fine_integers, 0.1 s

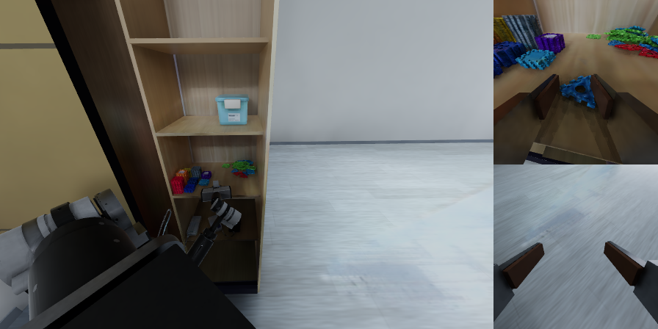R 703 -486 -211, 75 -1 -66, -2 -100 0, 74. L 592 662 19, 59 72 -37, 77 -64 0, 37. Base. Head 40 29. Camera 113 35 584, 67 57 -48, 64 -77 -1
70330,-48634,-21064,28583,-272,12848,7400,59172,66177,1921,-20536,-9673,-13871,3684,0,0,0,6983,4991

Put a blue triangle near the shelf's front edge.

70328,-48627,-21073,28585,-269,12847,7400,59173,66172,1907,-20539,-9698,-13869,2937,0,0,-1,6983,4988
